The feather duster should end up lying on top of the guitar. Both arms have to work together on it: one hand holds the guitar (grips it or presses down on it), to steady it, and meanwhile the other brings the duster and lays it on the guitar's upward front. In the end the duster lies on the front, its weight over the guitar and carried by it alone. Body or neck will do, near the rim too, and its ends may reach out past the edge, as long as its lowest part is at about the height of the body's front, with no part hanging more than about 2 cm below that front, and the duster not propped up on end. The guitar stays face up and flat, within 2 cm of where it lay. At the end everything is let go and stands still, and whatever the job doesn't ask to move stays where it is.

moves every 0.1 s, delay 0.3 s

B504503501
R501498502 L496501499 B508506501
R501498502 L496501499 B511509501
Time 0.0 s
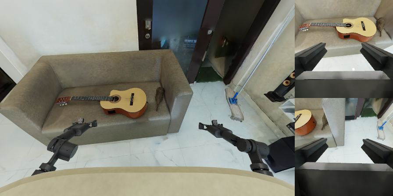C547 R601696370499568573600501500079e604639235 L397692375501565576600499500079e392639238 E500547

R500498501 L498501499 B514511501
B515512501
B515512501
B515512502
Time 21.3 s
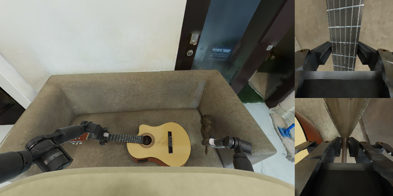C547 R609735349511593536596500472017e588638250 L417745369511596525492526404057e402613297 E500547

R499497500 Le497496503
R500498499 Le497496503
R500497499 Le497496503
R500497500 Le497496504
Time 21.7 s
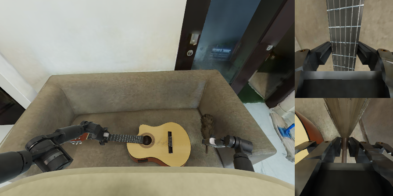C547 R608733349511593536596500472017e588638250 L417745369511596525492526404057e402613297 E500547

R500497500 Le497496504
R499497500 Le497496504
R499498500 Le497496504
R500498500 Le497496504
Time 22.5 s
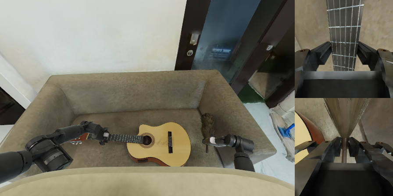C547 R608730349511593536596500472017e588638249 L417745369511596525492526404057e402613297 E500547

Le497496504
Le497495504
Le497496504
R484504496499498500490e493500497
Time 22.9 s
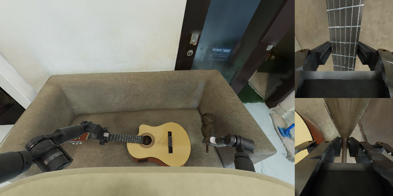C547 R608730349511593536596500472017e586638249 L417745369511596525492526404057e402613297 E500547

R446510486498495500490e476498490
R408509479498493500490e458495483
R390500479499491500490e451491480
R399490486502491501490e456488483
R433488493503494501490e471491488
R473494498e488496496
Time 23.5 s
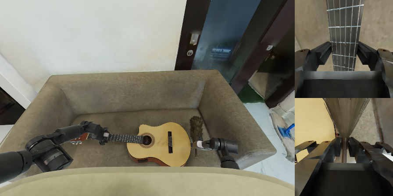C547 R581732343508594534598499479017e576636244 L417745369511596525492526404057e402613297 E500547

R496499500
hold
hold
hold
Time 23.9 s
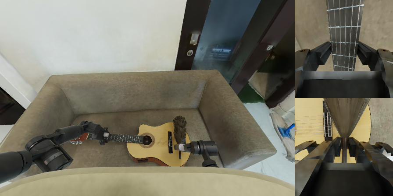C547 R556729340504593537599501486017e564633240 L417745369511596525492526404057e402613297 E500547

R500507500
R500513500
R500514500e516505507
R500514501e519506508
R501514501
R501508501
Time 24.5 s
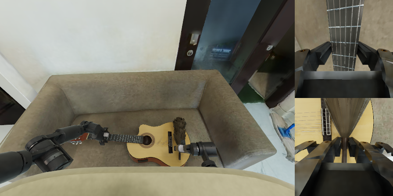C547 R556732339504593536599501486016e565633241 L417745369511596525492526404057e402613297 E500547

R500502501500500500522
R500500501500500500521e506502503
R500500500500500500518e506502502
hold
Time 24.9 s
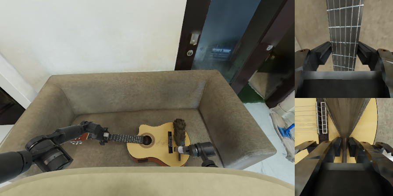C547 R556737340505593536599500486017e570634243 L417745369511596525492526404057e402613297 E500547

hold
hold
hold
R500495498
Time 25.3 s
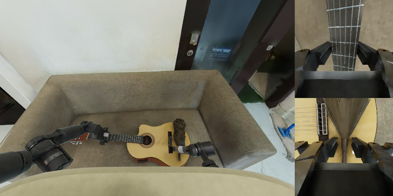C547 R556736340505593537599500486035e571635243 L417745369511596525492526404057e402613297 E500547

R499490495
R499488495
R500490495e510503496
R499490495e513504497 L500500500500500500522e496503498
R500489495 L500500500500500500522e496503498
R500488495 L500501499500500500518
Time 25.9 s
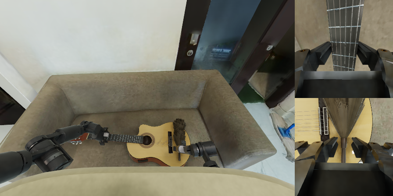C547 R556732339505593537599501486035e571635240 L417745369511596525492526404057e402613297 E500547

R500488494 L500501499500500500505
R499491496
R499491496e508502499 L499495498
R499489495e510503498 L498489497
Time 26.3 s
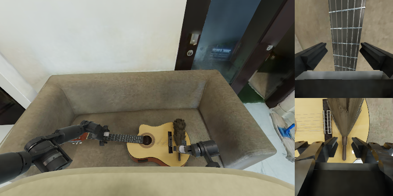C547 R556727337505593537599501486035e574636238 L418745370511596525492526404078e400614295 E500547

R500489494 L494490493
R500488495 L496489494
R500488495 L497488495
R499488495 L497488495
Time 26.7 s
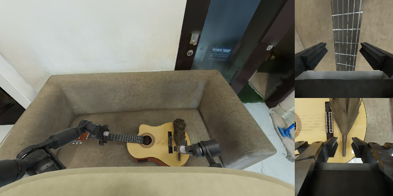C547 R556722335505593537599500486035e576636237 L418741369512596526492527404078e394619289 E500547

R499488495 L497489495e484502494
R500489494e508502499 L498488496e485501495
R500494497e510502502 L498494497
hold
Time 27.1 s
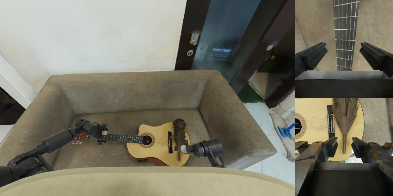C547 R555717333505593537599501486035e576637235 L417735367512596526492527404078e387623284 E500547

hold
hold
hold
hold
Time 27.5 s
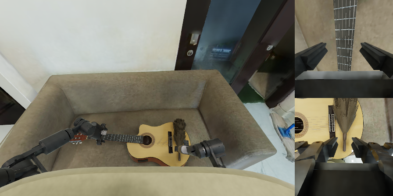C547 R555714331505593536599500486035e578637234 L417733367512596525492526404078e384623283 E500547

hold
hold
hold
hold
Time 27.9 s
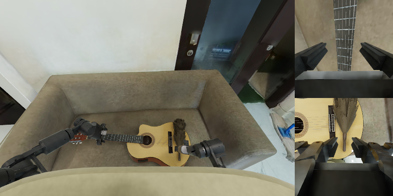C547 R555714331505593536599500486035e578637234 L416733367512596525492526404078e384623283 E500547

hold
hold
hold
hold
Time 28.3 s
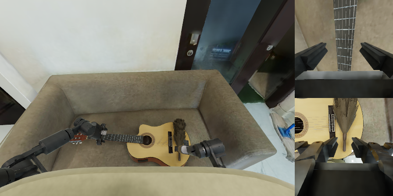C547 R555714331505593536599500486035e578637234 L416733366512596525492526404078e384623283 E500547

hold
hold
hold
hold
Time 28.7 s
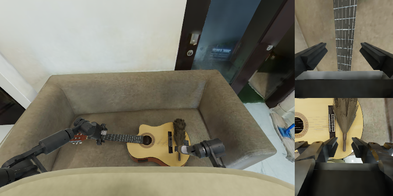C547 R555714331505593536599500486035e578637234 L416733366512596525492526404078e384623283 E500547

done
